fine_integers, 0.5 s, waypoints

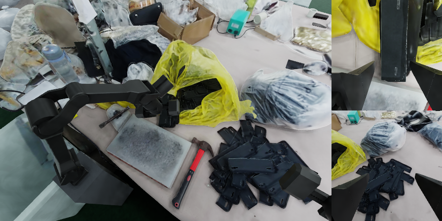R 350 -306 290, 77 1 -63, 2 -100 0, 86. L 397 176 49, 33 -13 -94, 48 -83 28, 65. Camera 106 -46 681, 43 30 -85, 57 -82 0
35021,-30626,28990,-28293,-210,-13438,8600,39698,17593,4934,27837,8007,4199,6495

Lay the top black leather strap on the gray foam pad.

35020,-30626,28982,-28293,-207,-13436,8600,40710,17251,3736,27571,7819,1683,6550
